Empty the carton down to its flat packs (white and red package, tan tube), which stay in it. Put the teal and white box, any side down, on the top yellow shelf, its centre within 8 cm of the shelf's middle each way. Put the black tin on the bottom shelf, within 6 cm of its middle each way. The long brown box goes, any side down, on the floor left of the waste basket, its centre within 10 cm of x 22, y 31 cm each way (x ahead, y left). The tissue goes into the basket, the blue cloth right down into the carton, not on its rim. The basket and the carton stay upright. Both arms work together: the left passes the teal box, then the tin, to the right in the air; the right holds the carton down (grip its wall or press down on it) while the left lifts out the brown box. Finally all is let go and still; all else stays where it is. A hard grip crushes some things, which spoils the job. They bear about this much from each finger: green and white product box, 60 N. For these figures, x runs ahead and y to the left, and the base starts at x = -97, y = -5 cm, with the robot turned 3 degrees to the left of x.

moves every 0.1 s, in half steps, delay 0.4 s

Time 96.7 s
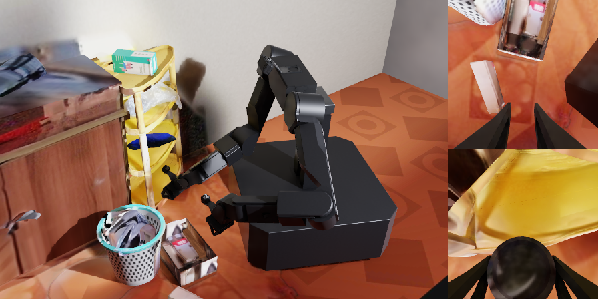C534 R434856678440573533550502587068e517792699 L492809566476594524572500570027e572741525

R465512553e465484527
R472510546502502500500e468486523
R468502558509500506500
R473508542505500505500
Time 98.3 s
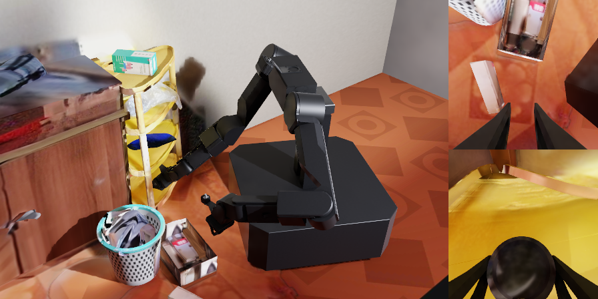C534 R418864707435566537550501587068e502784710 L492809566476594524572500570027e572741525

R504506488
R502506488
R502506488
R504506486
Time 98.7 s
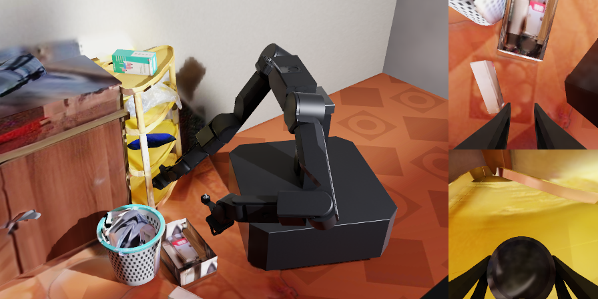C534 R416866711435565539551500586068e497781710 L492809566476594524572500570027e572741525

R505506485
R505506485
R504506486
R502504490
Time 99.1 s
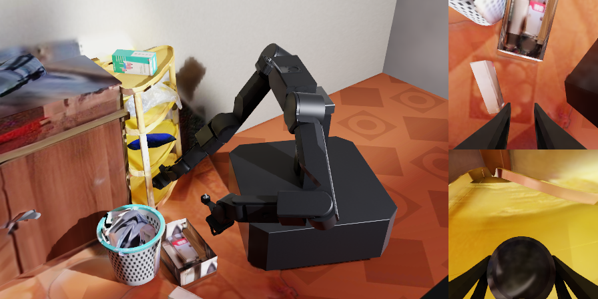C534 R416866711435565539551500586068e497780710 L492809566476594524572500570027e572741525

R499502492
R501504494
hold
R501504504
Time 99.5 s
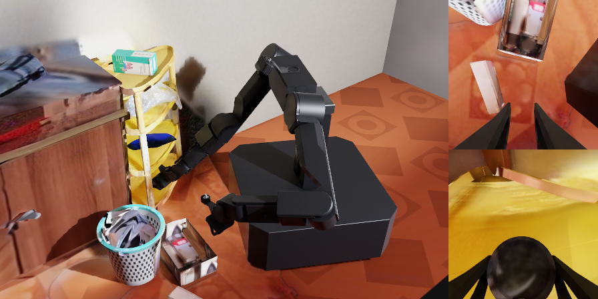C534 R416866710435565539551500586068e497780709 L492809566476594524572500570027e572741525

R501502504
R501502504
R497500504
R499500504
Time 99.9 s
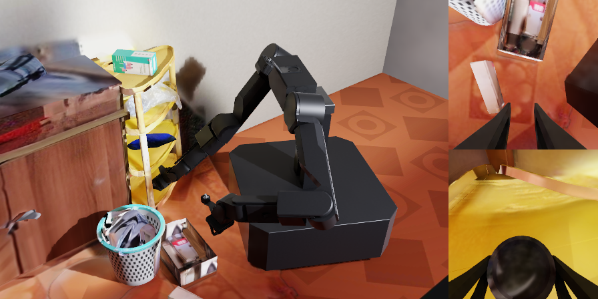C534 R416866709435565538551501586067e497780709 L492809566476594524572500570027e572741525

R499500504
hold
R501502504
R501502504
R501502504
R501502504
R502504502
hold
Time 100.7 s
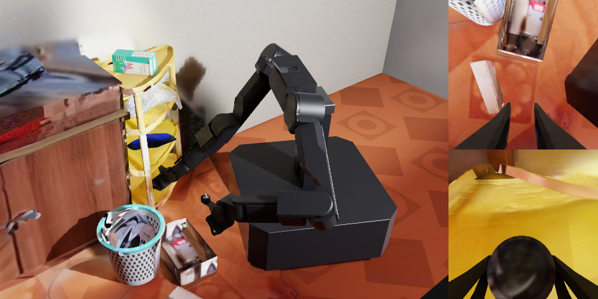C534 R416866709435566538551501586067e497780708 L492809566476594524572500570027e572741525

R502504502
R500502502500500500521
R500502502500500502521
R500502502502500502513
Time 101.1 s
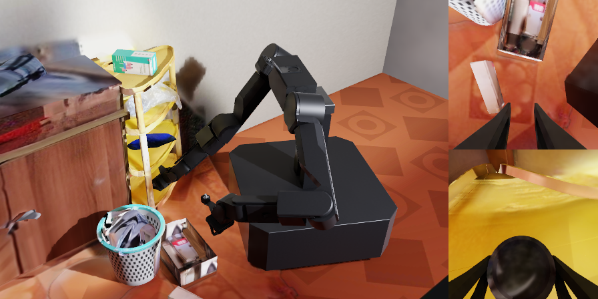C534 R417866708435566538551501586067e497781709 L492809566476594524572500570027e572741525

R501504504
hold
hold
R496498499
